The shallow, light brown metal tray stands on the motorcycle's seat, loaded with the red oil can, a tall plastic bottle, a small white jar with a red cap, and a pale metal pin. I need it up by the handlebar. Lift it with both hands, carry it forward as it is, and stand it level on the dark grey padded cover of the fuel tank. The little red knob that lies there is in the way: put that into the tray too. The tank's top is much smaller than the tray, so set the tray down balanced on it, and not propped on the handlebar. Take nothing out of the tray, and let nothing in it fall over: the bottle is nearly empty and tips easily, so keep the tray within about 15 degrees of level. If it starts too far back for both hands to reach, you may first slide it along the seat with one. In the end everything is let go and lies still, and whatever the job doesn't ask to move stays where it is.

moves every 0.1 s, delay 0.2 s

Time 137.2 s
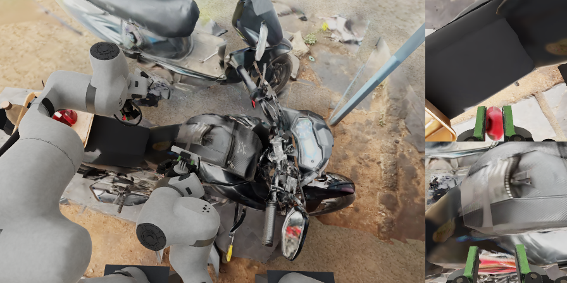C567 R467712323505568573594521473038e532625194 L412716370483599503571514431019e418617254

R411544537511493511500 L416507541497523506490
R410548541507495511500 L416508541497523506490
R410552542504496511500 L415508541498523506490
R413551542502497511500 L421507539498521505490
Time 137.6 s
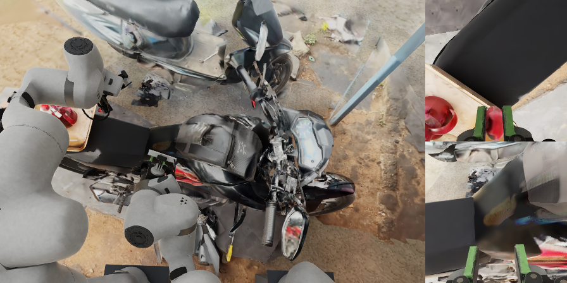C567 R442725330489564576592535483038e514636203 L388719380478597506553517417019e413621262

R416548540500497511500 L427507536498519505490
R426541536499498510500 L439505530497516504490
R434535531498498509500 L448504526498513504490
R449525524498499507500 L461501521498510503490
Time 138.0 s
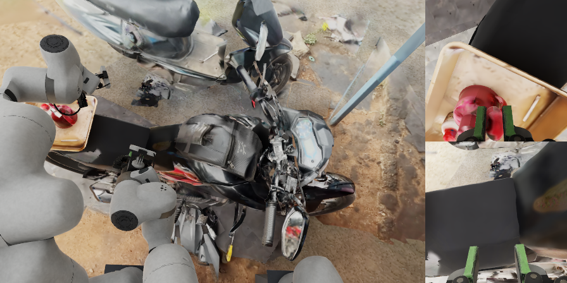C567 R419739340480564574589544486038e500649217 L368722389475596510535518408019e408626270

R461518518499499505500 L470500516498508502490
R475510512 L479498511498505502490
R485505508 L484498508499503501490
R491503505 L487497506
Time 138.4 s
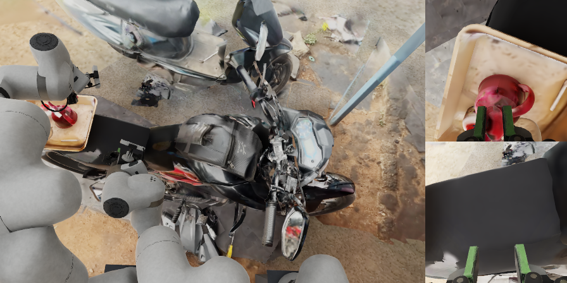C567 R407746346475565572586549486038e495657227 L360723393474596511528518406019e405629273

R494502503 L488497504
R495502503 L488498504
R496503504 L488498503
R496503503 L490499503
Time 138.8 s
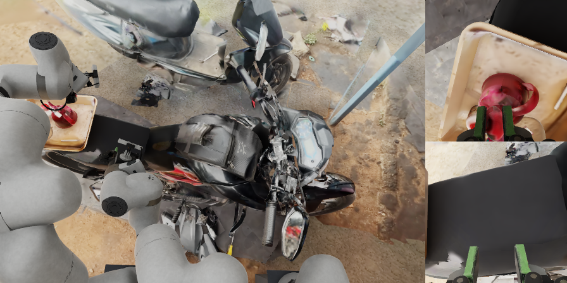C567 R406746346474565572586549486038e495659228 L360723394474596511528519406019e404630274

R497503503 L493500502
R498501503 L497500500
R500500503
R501498502 L502499498
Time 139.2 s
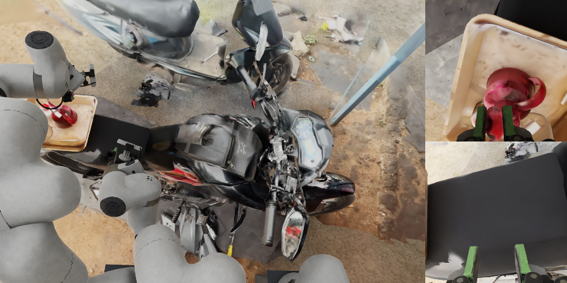C567 R405747346475564572586550486038e494660228 L357723395473596512526519405019e403631275

R501497501 L503499498
R501498500 L503499498
R501498499 L503500499
R501498499 L503500499
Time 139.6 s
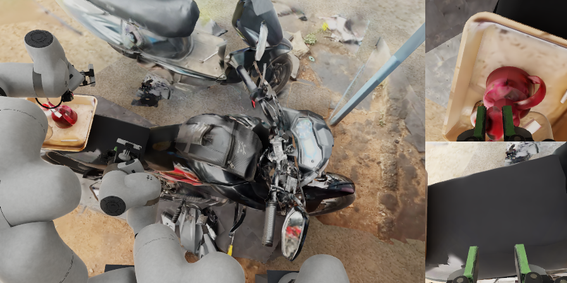C567 R405747347475564572586549486038e494661228 L357723395473596511526518405019e403631275

R501499499 L502500499
R501499499
R501499499
R501499499
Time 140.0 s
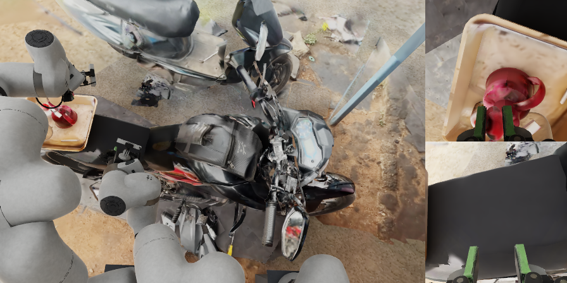C567 R405746347475564573586549486038e494661228 L357723395473596511526518405019e403631276

R501499499
R501499499
R501499499
R501499499
R501499499
R501499498
R501499498 L501506499
R501499498 L502513499
L503532499
R502500499 L504550501
R502500500 L503562504
R502501500 L501568506
R502501499 L496564508
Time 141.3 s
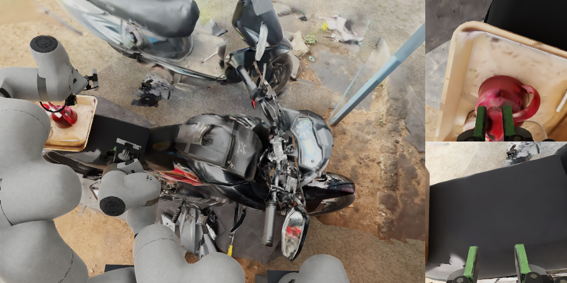C567 R404746347475564573586549486038e494661228 L359732393475596509526516405019e402633277

R502501499 L491558509
L488545509
L487535509502500502490
L489523510502500502490
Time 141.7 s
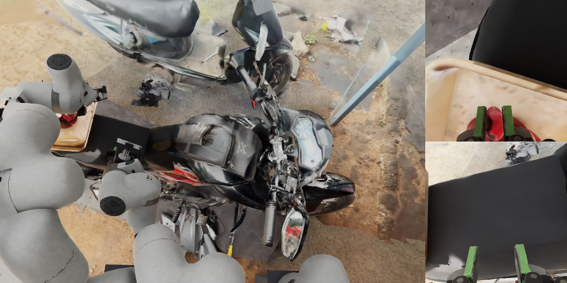C567 R405747347475564573586549486038e494661228 L358751393475597508526515405019e401639283

L490514511502500502490
L491507511503499503490
L492503511503499503490
L492502510503499502514
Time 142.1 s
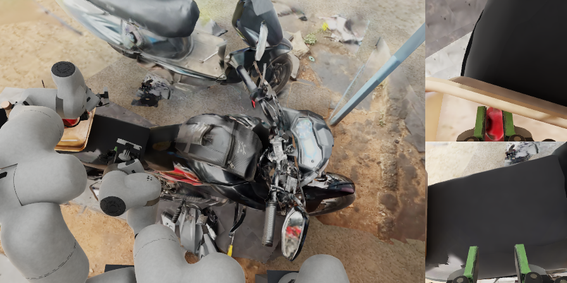C567 R405747347475564572586549486038e494661228 L357757393475597508526514404019e400642285

L493502510503499502514
L493503510503499502514
L494503509503499502507
L495503508
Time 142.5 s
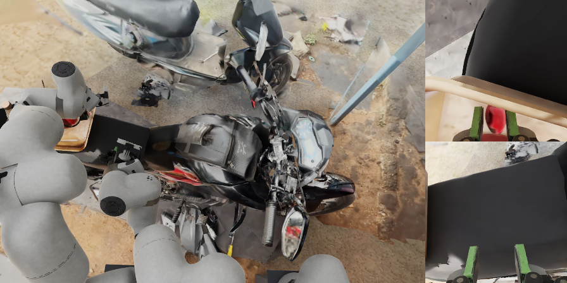C567 R405746347475564572586549486038e494661228 L357756394475596509526515405033e399642285

L497503506
L499502504
L500501502
hold
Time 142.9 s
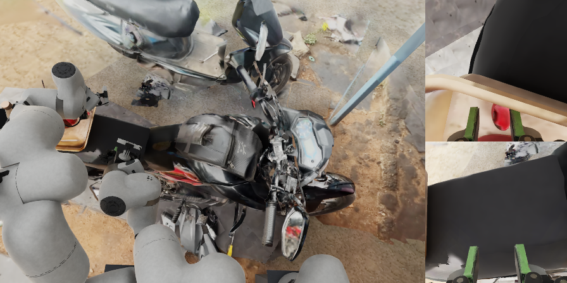C567 R405746347475564572586549486038e494661228 L356757396474596510526518405032e399643286

hold
hold
hold
hold
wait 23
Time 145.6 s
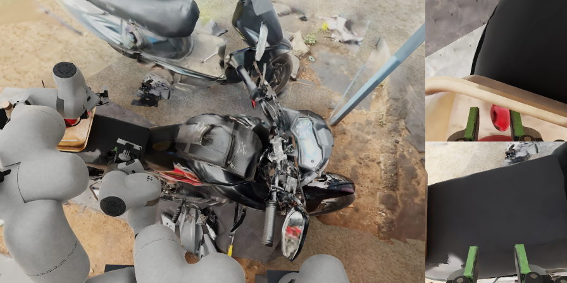C567 R405746347475564572586549486038e494661228 L356757396473596510526518405032e400643286

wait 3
L501493500
L503486500
L506470503500499499500
L509457505501498498500
L508447509502495496500
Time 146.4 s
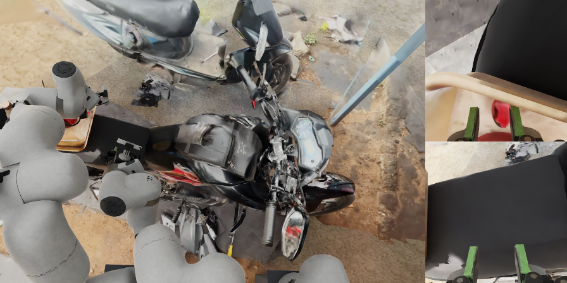C567 R405746347475564572586549486038e494661228 L355755397473596512526519405032e400642285

L505443514503492493500
L499443517505489490500
L493445520506487488500
L486448521508484485500
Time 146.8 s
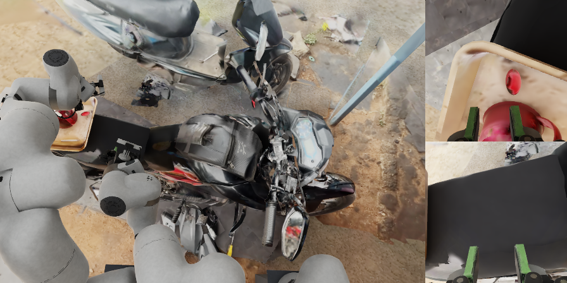C567 R405746347475564572586549486038e494661228 L356738399474596514531522408032e401637281

L482449521510482484500
L477451520511480482500
L474452519512479480500
L471455518513477478506
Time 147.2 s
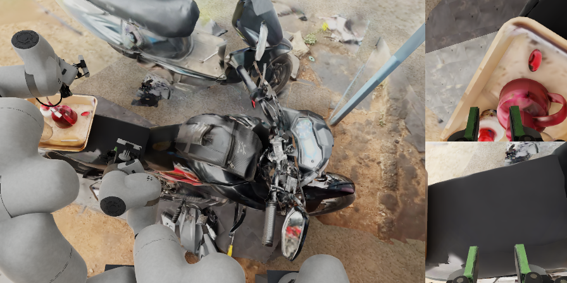C567 R405746347475564572586549486038e494661228 L350721403482596520549526417032e398636279

L468458518514477477506
L465466519514476476506
L463474521514476476500
L460485524515476475500
